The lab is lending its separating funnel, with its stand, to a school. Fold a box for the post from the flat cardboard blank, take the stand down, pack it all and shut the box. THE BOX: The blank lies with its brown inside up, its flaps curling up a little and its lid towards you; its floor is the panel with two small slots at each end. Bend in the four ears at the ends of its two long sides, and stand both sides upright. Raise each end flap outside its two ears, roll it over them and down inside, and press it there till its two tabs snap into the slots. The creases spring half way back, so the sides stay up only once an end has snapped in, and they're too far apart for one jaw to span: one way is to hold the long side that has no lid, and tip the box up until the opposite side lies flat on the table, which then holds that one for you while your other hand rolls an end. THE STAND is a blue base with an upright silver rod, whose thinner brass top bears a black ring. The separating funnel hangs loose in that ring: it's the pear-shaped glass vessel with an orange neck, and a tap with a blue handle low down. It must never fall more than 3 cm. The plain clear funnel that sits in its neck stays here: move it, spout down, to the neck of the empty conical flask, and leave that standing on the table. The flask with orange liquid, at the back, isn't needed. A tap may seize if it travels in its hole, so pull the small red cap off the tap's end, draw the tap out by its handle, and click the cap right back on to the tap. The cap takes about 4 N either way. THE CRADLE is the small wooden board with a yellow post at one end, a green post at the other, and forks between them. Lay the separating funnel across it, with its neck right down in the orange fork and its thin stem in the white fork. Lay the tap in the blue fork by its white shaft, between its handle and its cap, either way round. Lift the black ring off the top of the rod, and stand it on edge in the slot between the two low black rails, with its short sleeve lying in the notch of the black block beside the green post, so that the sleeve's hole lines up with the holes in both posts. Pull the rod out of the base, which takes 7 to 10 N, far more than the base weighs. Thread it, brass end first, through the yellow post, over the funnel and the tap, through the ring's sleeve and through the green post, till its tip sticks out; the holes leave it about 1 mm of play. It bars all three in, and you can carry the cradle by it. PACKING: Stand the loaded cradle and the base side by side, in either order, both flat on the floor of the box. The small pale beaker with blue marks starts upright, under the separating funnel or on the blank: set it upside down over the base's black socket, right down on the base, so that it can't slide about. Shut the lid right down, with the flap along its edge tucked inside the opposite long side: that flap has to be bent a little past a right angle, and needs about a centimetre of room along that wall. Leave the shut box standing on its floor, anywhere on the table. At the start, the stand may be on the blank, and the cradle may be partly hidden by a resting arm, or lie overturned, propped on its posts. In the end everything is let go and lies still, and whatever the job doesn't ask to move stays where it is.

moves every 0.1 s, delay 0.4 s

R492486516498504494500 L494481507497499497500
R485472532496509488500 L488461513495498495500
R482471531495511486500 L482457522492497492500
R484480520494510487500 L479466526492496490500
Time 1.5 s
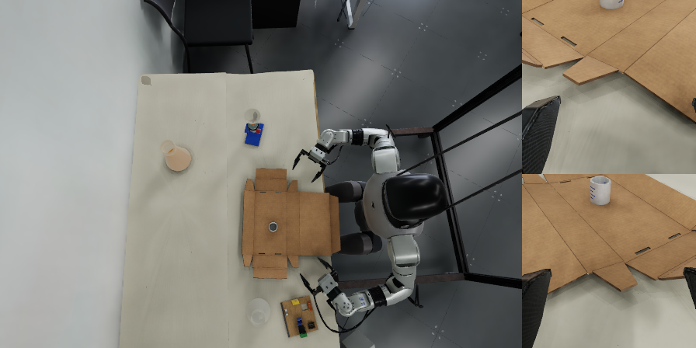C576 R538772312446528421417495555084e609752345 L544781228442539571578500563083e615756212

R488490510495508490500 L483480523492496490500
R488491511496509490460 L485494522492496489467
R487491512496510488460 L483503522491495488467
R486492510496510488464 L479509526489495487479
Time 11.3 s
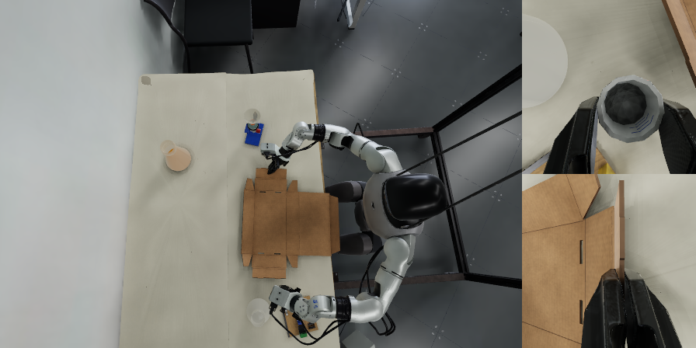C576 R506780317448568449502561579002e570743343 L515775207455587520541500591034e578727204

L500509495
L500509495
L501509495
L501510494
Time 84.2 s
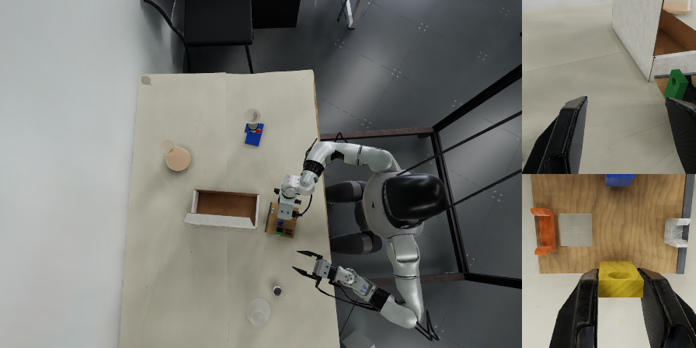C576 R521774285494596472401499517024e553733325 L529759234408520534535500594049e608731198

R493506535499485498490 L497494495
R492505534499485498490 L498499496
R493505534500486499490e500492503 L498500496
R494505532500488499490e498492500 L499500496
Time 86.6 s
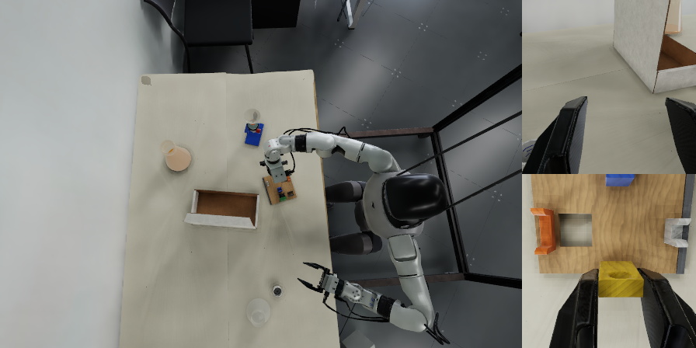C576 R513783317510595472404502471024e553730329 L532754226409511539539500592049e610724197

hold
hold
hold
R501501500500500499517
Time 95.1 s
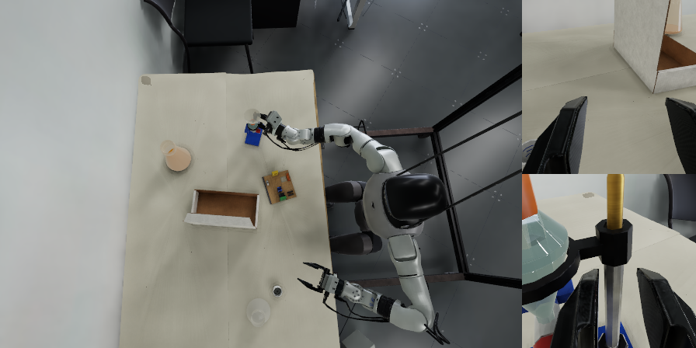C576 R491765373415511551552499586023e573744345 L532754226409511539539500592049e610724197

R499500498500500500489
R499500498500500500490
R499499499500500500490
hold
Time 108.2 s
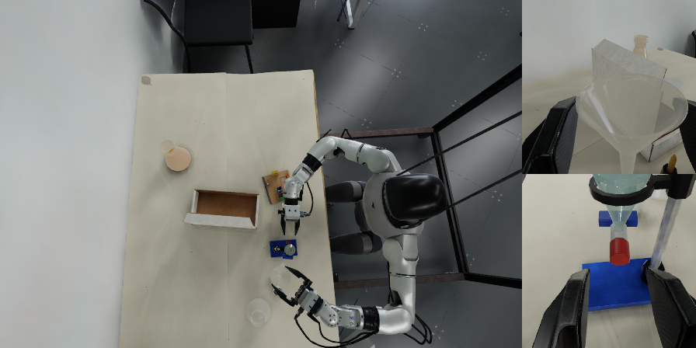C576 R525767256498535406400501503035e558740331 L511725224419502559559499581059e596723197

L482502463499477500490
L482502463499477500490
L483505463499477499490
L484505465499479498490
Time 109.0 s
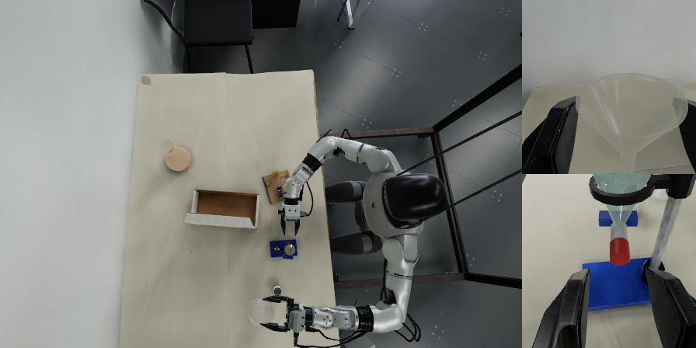C576 R525767256498535406400501503035e558740331 L499725199400500509509498600059e592727198

L497511493499496500490
L498510495499497500490
L498509496498497500490
L498509497498497499490
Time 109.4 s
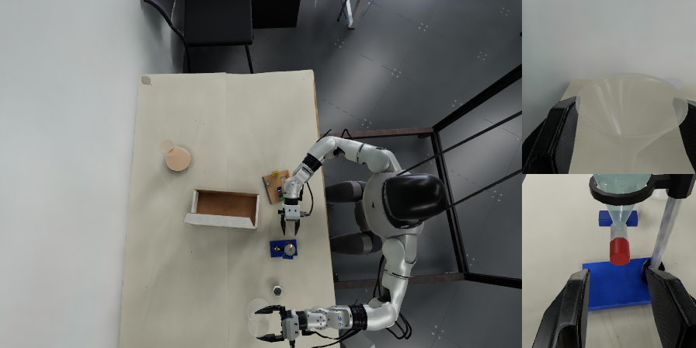C576 R525767256498535406400501503035e558740331 L496727191400502491491498600059e588729200

L498510497498498499490
L498508497499498500490
L498505499
L499504500
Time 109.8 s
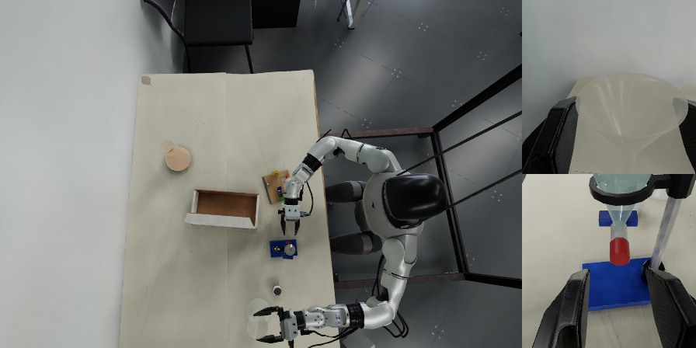C576 R525767256498535406400501503035e558740331 L495730189401501488488498599059e587731200

L499502501
hold
L499502501
L499502501
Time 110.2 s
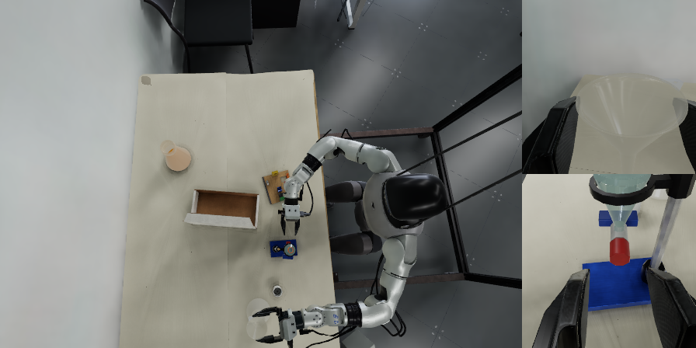C576 R525767256498535406400501503035e558740331 L495732188401502485485498599059e586732201

hold
hold
hold
hold
hold
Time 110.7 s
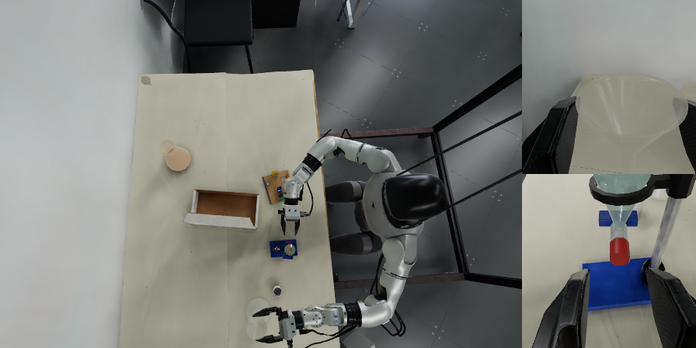C576 R525767256498535406400501503035e558740331 L495733188401502485485499599059e586732201

L500511500
L501524500
L502531499
L502528498
L501523498
L501515499
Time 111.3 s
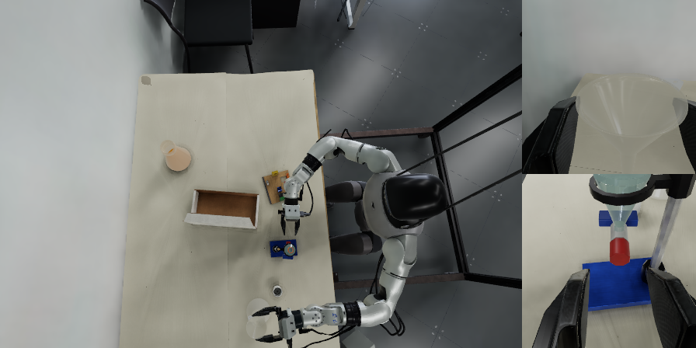C576 R525767256498535406400501503035e558740331 L494734188401502485485499599059e586733201

L502514499
L502513499
L501514499
L501513499
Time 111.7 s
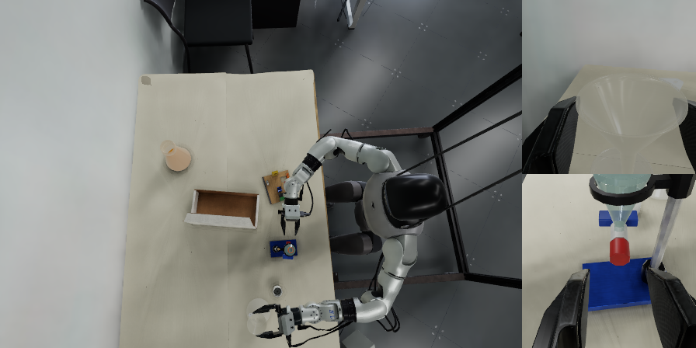C576 R525767256498535406400501503035e558740331 L495743188401501485485499599059e586738203

L502513499
L502512500
L501512500
L501510500
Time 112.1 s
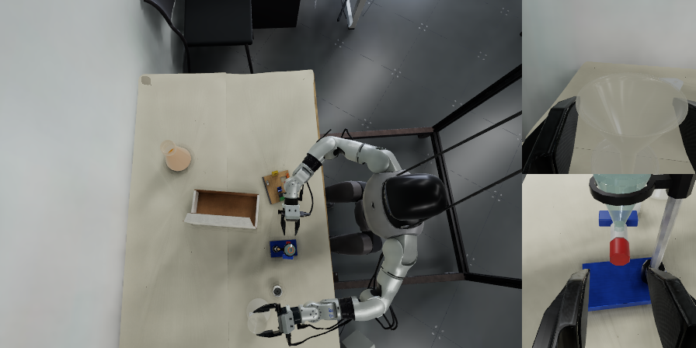C576 R525767256498535406400501503035e558740331 L495747188401501485485499599058e585740204

L501507500
L501504500
L501505501
L501504501
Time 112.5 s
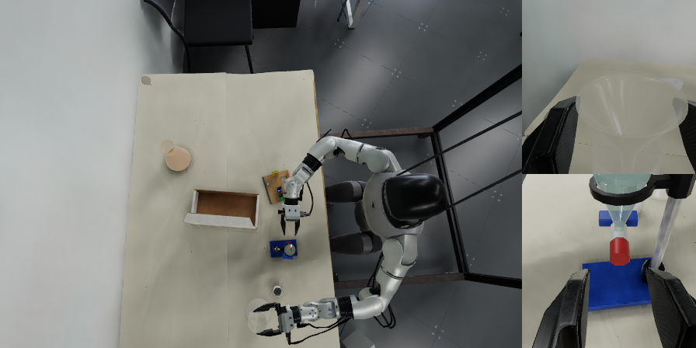C576 R525767256498535406400501503035e558740331 L495750188401501485485499599058e585741204

L501504501
L501503501
hold
hold
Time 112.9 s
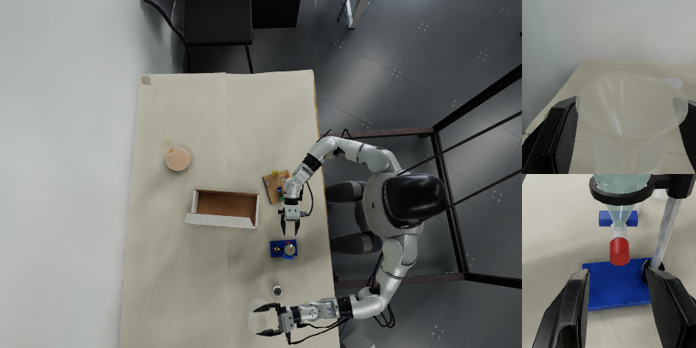C576 R525767256498535406400501503035e558740331 L495750187401501485484499599058e585741205

hold
hold
hold
L500500499500500500520
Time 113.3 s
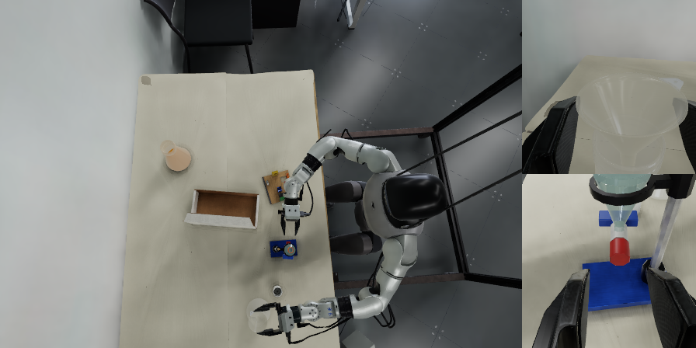C576 R525767256498535406400501503035e558740331 L495751188401502485485499599058e585742205

L500500499500500500520
L500500499500500500515
hold
hold
hold
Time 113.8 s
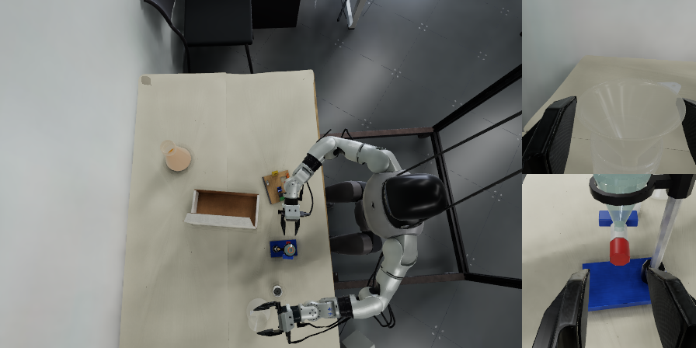C576 R525767256498535406400501503035e558740331 L495751188401502485485499599069e585742205

hold
hold
hold
L515496502
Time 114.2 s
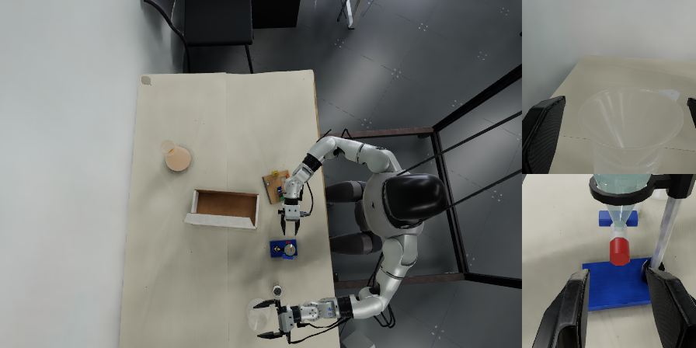C576 R525767256498535406400501503035e558740331 L495751188401502485485499599077e585742205

L529493504
L531489508
L527487515499503504500
L528489516495505504500
L525494517489508505500
L519496519485510507500
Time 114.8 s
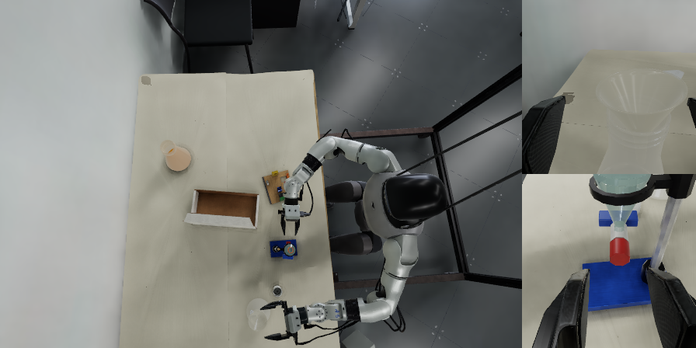C576 R525767256498535406400501503035e558740331 L502752187401504484484502599077e592740202

L516501521483512507460
L517507521481512506460
R498503491 L518510519481512505466
R498507482500501501500 L518510519480512505486
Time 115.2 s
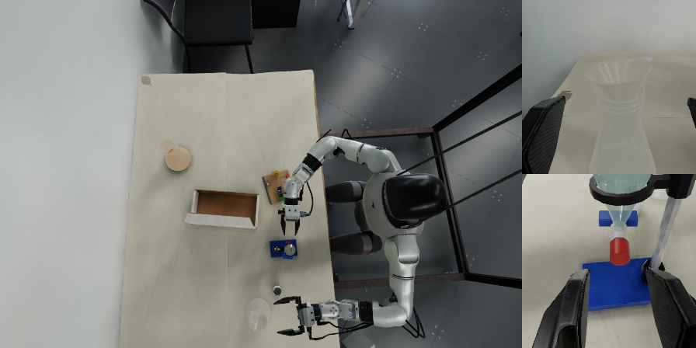C576 R525767256498535406400501503035e558740331 L512751191400500490490509599077e600736199

R496510477 L517511519480512504495
R495511477502502502500 L517512519481512504500
R494511476502502502500 L516513518481512504500
R495511476502501503500 L516513518481511503500
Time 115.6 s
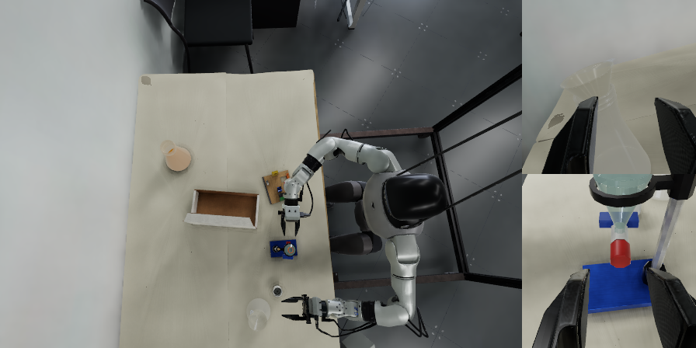C576 R525767254498534406400502503035e558741329 L517752198400492506503530595033e603737199

R496508485502501503500 L515514518481511503500
R497505495 L514513518481511503500e502508503
R498502500 L512514516481511504500
L511511516481511504500
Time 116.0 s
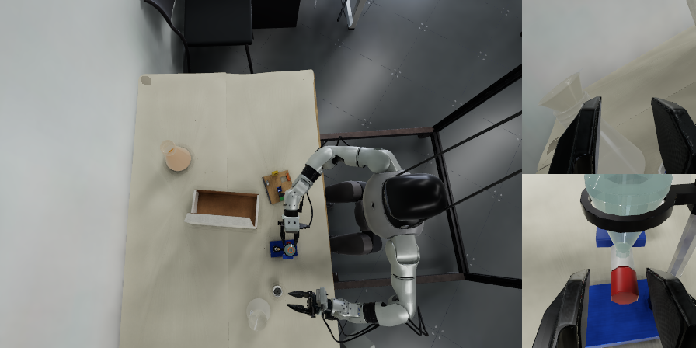C576 R525770246497534406400502504035e557743322 L521754204403490520513549586031e604739199

R499500500501499501464 L510512515481511504500
R500500499501499501464 L509511516481511504500
R500500499500499501478 L507512515481511505500
R501500499500499500485 L506513515481511504500
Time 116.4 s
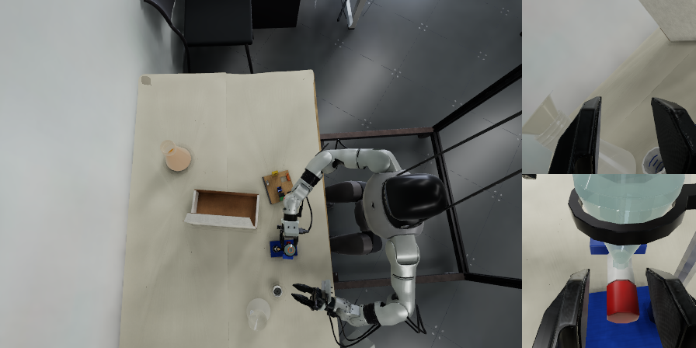C576 R524772242495535406400500505035e556743318 L526759211408493538522570568031e604741200

R501500499500500500485 L506513515482511504500
R501500500500500500485 L506512515482511504500
L504508510489507502500
R501500501500496500490 L503508509490506502500
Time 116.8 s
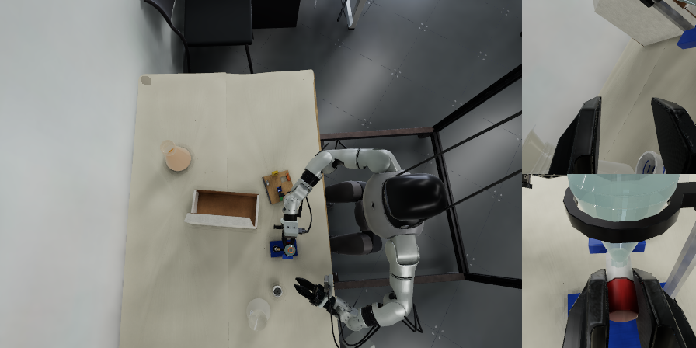C576 R523772242495536407400499505015e556743318 L529762217415498552526585546031e603742201

R501500502500494500490 L503507508490505503500
R499500502500493500490 L502506510489506503500
R499500502500496500490 L501504507493504502500
L501502505494504502500
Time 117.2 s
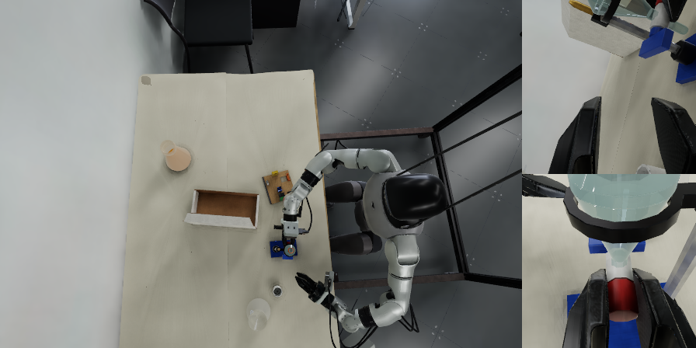C576 R523772242495536407400499505015e556743318 L530765222422507562528593525031e601742201

L501502505494504503500
L502503507493504503500
L502503507492505503500
L501502506494503502500
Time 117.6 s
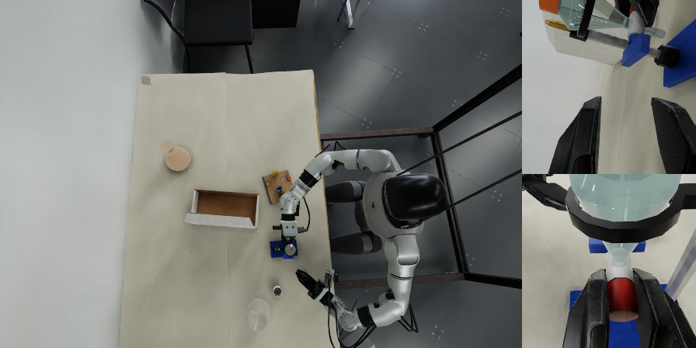C576 R524772243502536407400500498015e555743316 L531768225426512566527596513031e600742201

L501502503497502501500
L500500501
hold
hold
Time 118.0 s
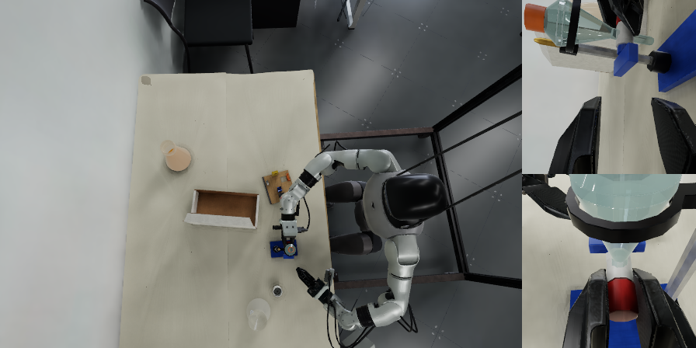C576 R524772243502536407400500498015e555743316 L531769227430516569524597502031e599742201

hold
hold
L495500506
L490501513
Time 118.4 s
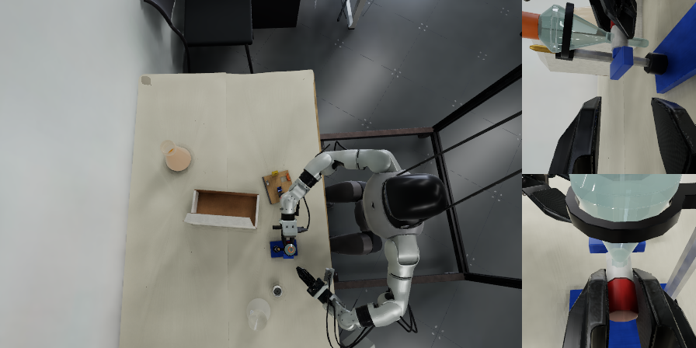C576 R524772243502536407400500498015e555743316 L531769227431517570524597500031e599741201

L491500512
L491499512
L492499511
L491499512
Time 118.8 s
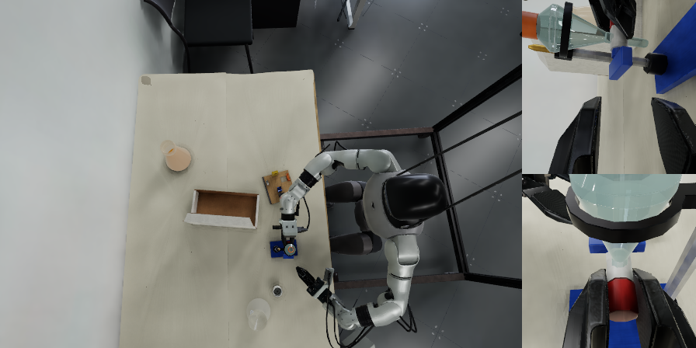C576 R524772243502536407400499498015e555743316 L531769228430517570524597500031e599742201

L494499508
L495499507
L495499508
L494498509
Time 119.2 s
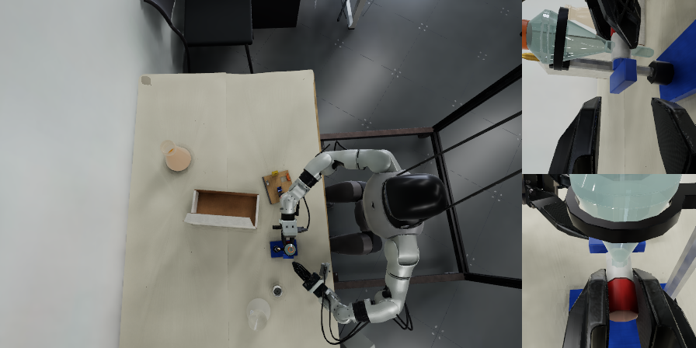C576 R524772243502536407400499498015e555743316 L528770232430517570524597500031e597744202

L494498509
L494498508
L496498507
L498498505
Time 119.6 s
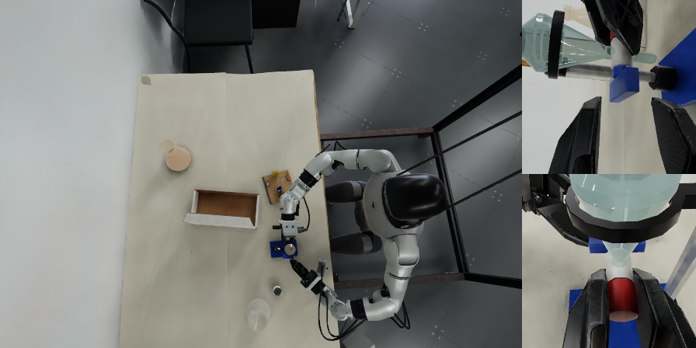C576 R524772243502536407400499498015e555743316 L526770234430517569524597500031e596745203

L499498503
L499498503
L499499502
L499498502500500500475
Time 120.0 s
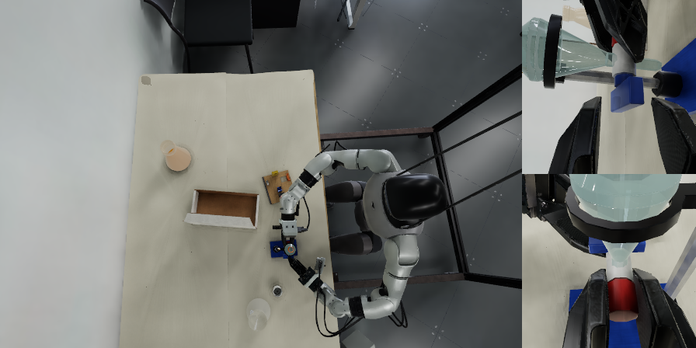C576 R524772243502536407400499498015e555743316 L524770236430517569524597500031e595746203

L500498501500500500475
L500499501500500500487
hold
hold
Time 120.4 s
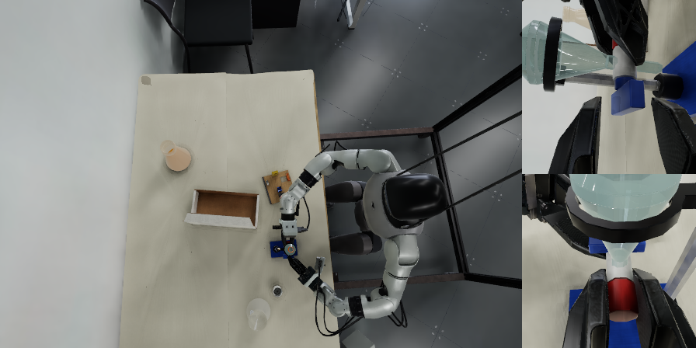C576 R524772243502536407400499498015e555742316 L524770237430517570524597500025e595746204

hold
hold
hold
hold
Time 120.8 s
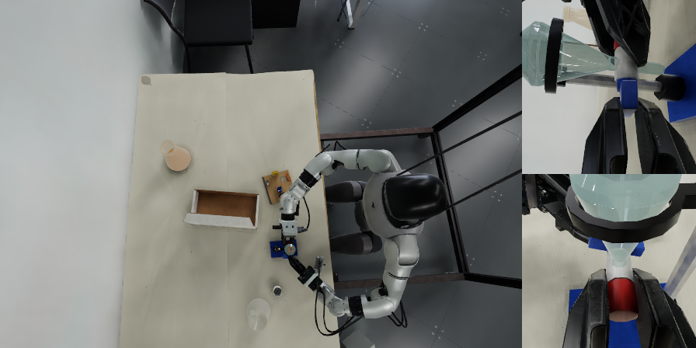C576 R524772243502536407400499498015e555742316 L524770237430517569524597500008e595746204

hold
R500500501 L500500499
R499501501 L499500498500499500500
R499501502 L499500497
R498502502501501500490 L498500497
R497502503 L498500496499498500500
R497503504 L497500495
R498502503 L498500494
R498501501 L498500492500499500500
R499500500500501500490 L499500490
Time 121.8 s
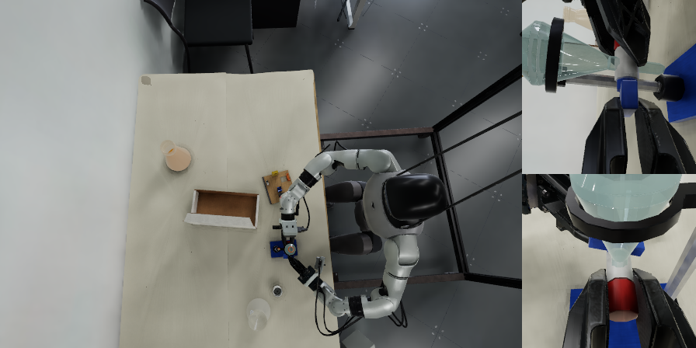C576 R524772243502536407400500497015e555743316 L524770237430517570524597500008e595746204

R499500500 L499500490500500500500
L499500488
L499500487
L499501485
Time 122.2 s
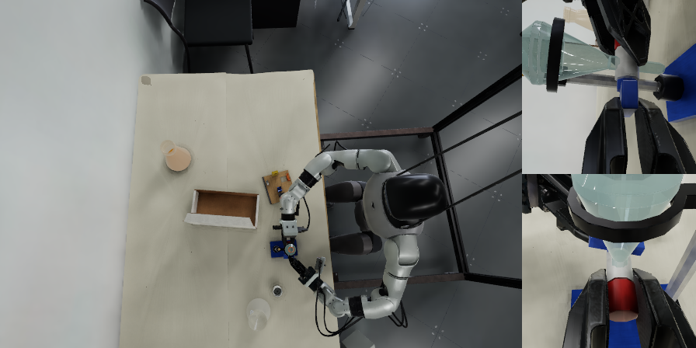C576 R524772243502536407400500497015e555742316 L524770236430517570525597501008e595746203

L500501490
L500501492
L499500492
L499501490
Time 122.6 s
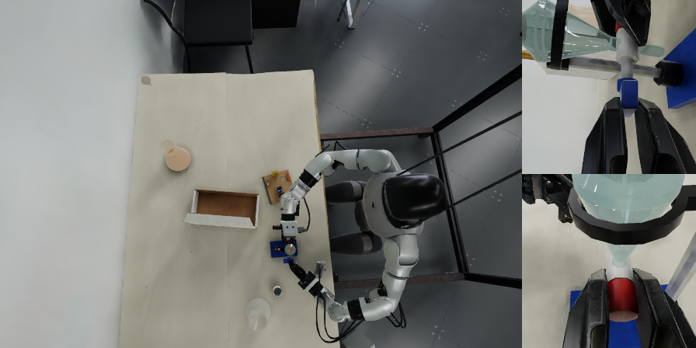C576 R524772243502536407400499498015e555742316 L524770232431517570524597501008e594745203

L499501489
L499501490
L500502493
L500503496
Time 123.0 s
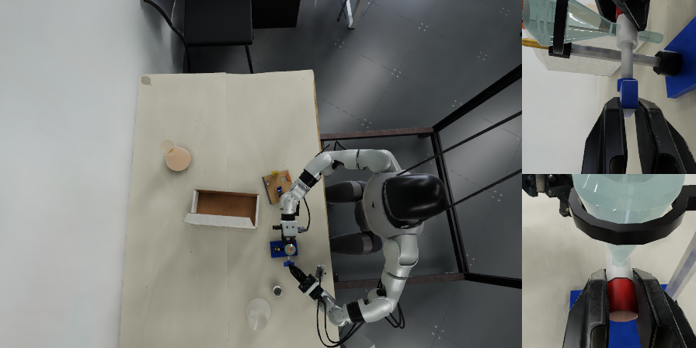C576 R524772243502536407400499498015e555742316 L524770230431516570524597501008e592744203

L500503498
L499502498
L499502498
L499502498
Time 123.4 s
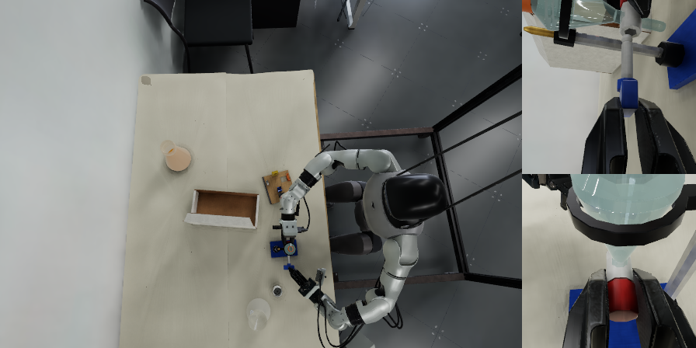C576 R524772243502536407400499498015e555742317 L524769227431516570524597502008e591743203

L499502498
hold
hold
hold
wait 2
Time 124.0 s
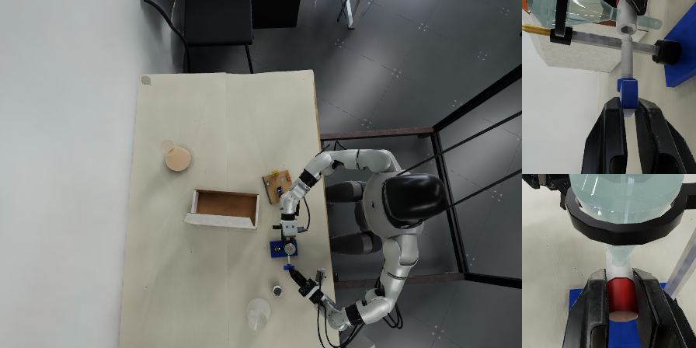C576 R524772243501536407400499498015e555743317 L524770227431517570525597501008e591743203

R500499500500499500507
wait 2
R500498498
R500498498
R500499506
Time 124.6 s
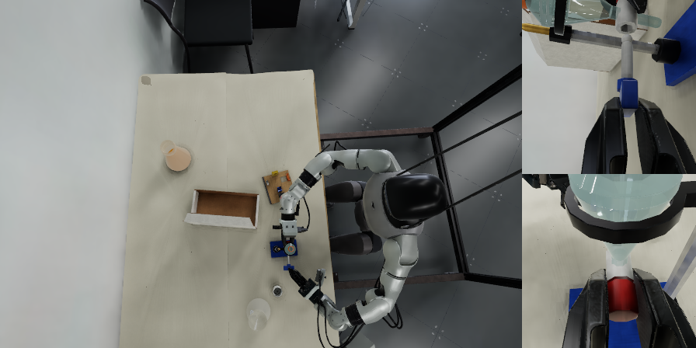C576 R524772243501536407400500498015e555743317 L524770227431517570524597501008e591743203

R500499514
R506498515
R513498512
R522496502 L510498503
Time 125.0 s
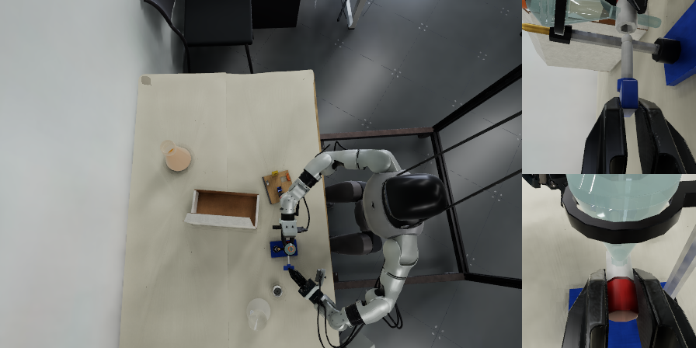C576 R523772243502536407400500498015e555742317 L524770227430517570524597501008e591743203

R526495495 L519496505
R527495491 L521491507
R519498494 L510488507502500503500
R510501498500500498490 L505491510
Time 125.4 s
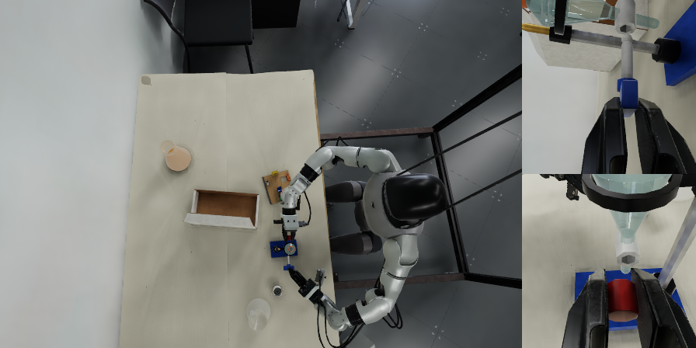C576 R525771248501537407400498498015e556742322 L525770227430518570525597500008e592743203

R504503500 L504494511
R502503501500501499504 L505496512
R502503501 L503495510
R502502501 L503496509
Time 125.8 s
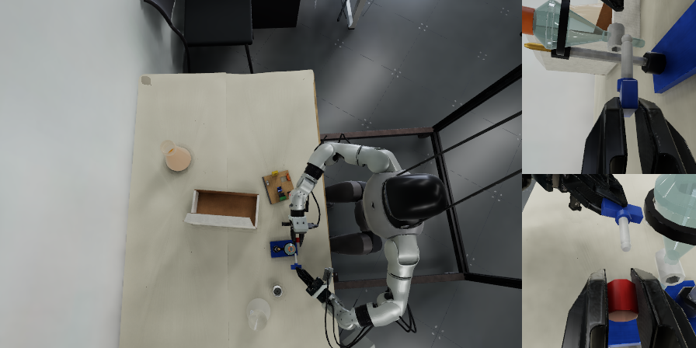C576 R532769246502536407400498497015e558743325 L531769228430518570525597500008e599741201

R501502501 L503497508
L504497508
L503497508
L502497505
